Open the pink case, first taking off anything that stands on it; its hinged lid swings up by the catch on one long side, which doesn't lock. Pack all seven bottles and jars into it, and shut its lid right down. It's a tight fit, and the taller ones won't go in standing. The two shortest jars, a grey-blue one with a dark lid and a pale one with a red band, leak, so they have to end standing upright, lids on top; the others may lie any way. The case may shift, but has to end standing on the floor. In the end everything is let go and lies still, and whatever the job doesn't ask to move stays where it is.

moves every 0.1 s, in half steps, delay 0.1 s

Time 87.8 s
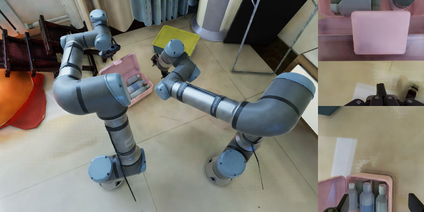C563 R496715417475592532557540428085 L422724450496600505421500439001

R529478485
R516488493
R510492496
R506494498
R504496498
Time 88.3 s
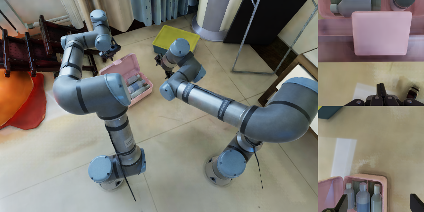C563 R500713416475592532557540428087 L422724450496600505421500439001

R502496500
hold
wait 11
L509506488
L517512479
L528512463
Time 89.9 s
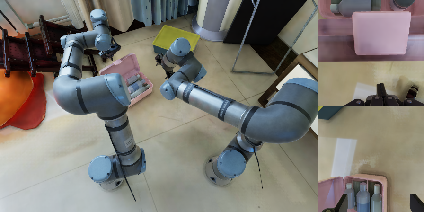C563 R500712416475591532557540428087 L422724450496600505421500439001

L538510452
L555492430
L568474415
L581464398
L591460386
